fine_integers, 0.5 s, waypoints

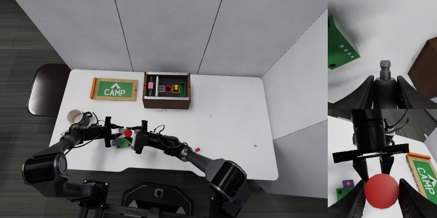R 254 153 182, 27 89 -38, 92 -13 36, 36. L 288 215 91, 33 -64 -69, 92 5 39, 25. Camera 52 -18 996, 37 3 -93, 7 -100 0
25369,15335,18184,-15220,-16882,-13875,3622,28756,21456,9072,17391,15800,-2580,2492

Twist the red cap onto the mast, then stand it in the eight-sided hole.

25049,16854,18963,-15137,-16997,-13574,0,28775,21449,9090,17398,15803,-2598,44
